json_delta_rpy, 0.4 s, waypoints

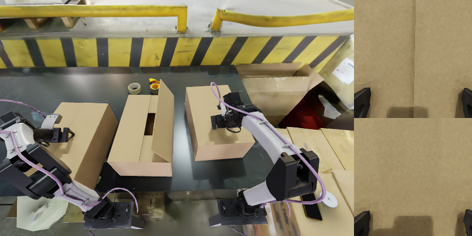R 363 -249 209, 46 4 -89, 9 -100 0, 90. L 310 558 213, 54 -4 -84, -4 -100 3, 90. Camera -98 -6 839, 63 -1 -78, -2 -100 0

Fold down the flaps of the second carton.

{"right": {"position": {"x": -0.1, "y": 1.7, "z": 0.3}, "rotation": {"roll": 0.0, "pitch": -0.1, "yaw": -0.2}}, "left": {"position": {"x": 0.2, "y": 0.5, "z": -0.5}, "rotation": {"roll": 0.6, "pitch": -0.4, "yaw": 0.0}}}
